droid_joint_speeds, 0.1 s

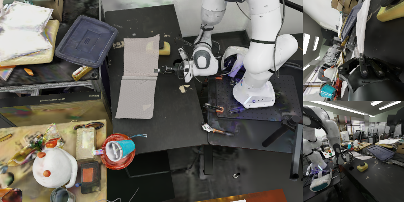R joints -54 38 25 -151 152 106 47, 500 -93 67, 97 -1 -25, -24 -40 -88, 5. Camera 443 720 1252, 5 -46 -89, -100 -10 0

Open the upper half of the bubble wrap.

[-0.04, -0.01, 0.04, 0.00, -0.01, 0.05, -0.01, 0.95]
